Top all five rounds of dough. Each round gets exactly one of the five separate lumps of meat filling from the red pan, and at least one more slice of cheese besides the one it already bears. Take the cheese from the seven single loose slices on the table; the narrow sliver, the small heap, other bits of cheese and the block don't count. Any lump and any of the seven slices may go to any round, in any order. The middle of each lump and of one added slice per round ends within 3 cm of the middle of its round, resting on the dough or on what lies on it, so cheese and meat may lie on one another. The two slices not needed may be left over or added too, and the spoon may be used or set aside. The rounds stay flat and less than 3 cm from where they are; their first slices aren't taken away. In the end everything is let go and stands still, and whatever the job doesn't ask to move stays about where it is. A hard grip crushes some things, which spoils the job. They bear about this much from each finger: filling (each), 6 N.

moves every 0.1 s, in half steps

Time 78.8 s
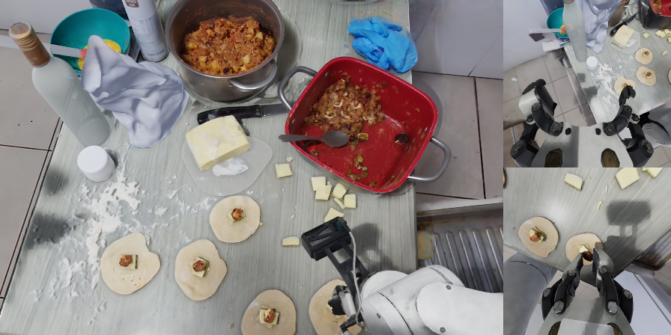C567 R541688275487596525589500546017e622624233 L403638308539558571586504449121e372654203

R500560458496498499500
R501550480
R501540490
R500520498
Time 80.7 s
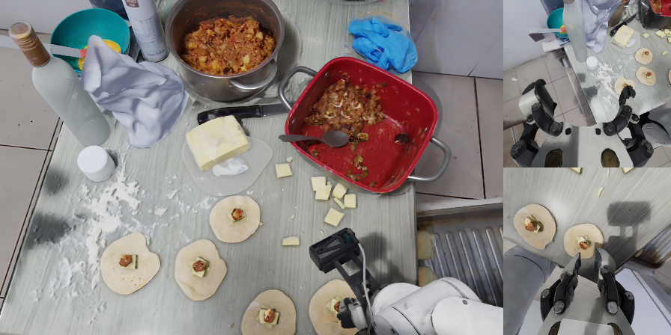C567 R546685272486596525588501547031e625623226 L403638308539558571586504449121e372654203

R569450543511502505540
R566468539508504503540e521502438
R557476532507504503524e513500452
R542482524504502501512
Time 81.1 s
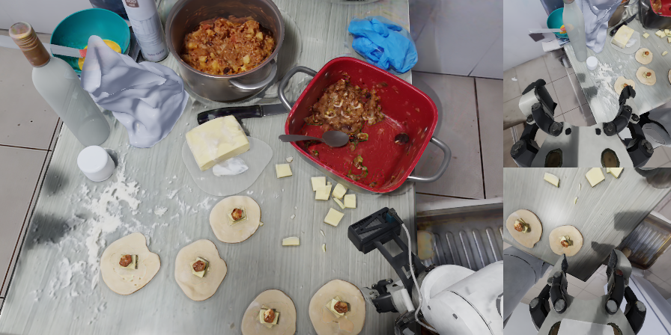C567 R557679279484594529588500547077e629624216 L403638308539558571586504449121e372654203

R533488519
R518494510
R507496503
hold
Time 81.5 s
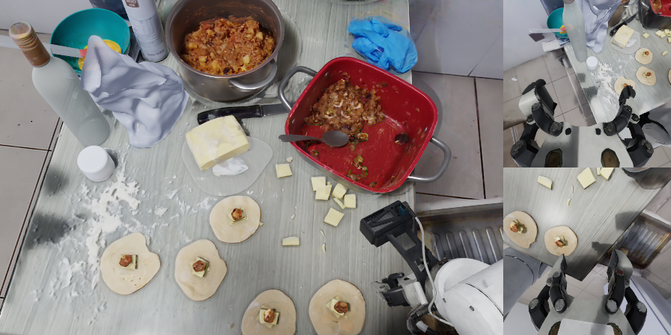C567 R560678281484594530589500546079e629624214 L403638308539558571586504449121e372654203

hold
hold
hold
hold
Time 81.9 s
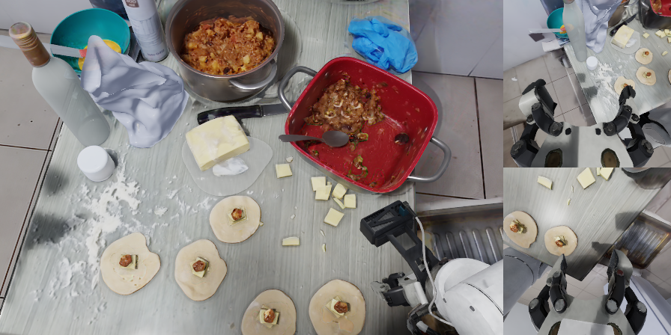C567 R560678281484594530589500546079e629624214 L403638308539558571586504449121e372654203

hold
hold
hold
hold
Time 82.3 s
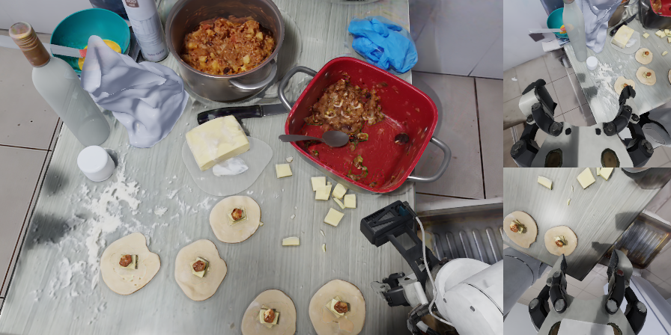C567 R560678281485594530589500546079e629624213 L403638308539558571586504449121e372654203

hold
hold
hold
